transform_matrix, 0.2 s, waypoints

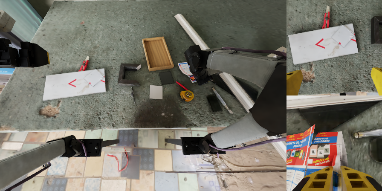R 345 -359 80, 16 -65 -74, -97 -24 0, 8. L 276 350 316, 52 0 -86, 0 -100 0, 94. Camera 44 -3 561, 39 -1 -92, -2 -100 1
right matrix: 0.176 -0.971 0.161 0.345 -0.724 -0.238 -0.648 -0.359 0.667 -0.002 -0.745 0.080; gripper: 0.008
left matrix: 0.857 -0.002 0.516 0.276 -0.003 -1.000 0.000 0.350 0.516 -0.002 -0.857 0.316; gripper: 0.094

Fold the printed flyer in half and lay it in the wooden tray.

right matrix: 0.308 -0.923 0.230 0.362 -0.674 -0.383 -0.632 -0.347 0.671 0.040 -0.740 0.167; gripper: 0.000
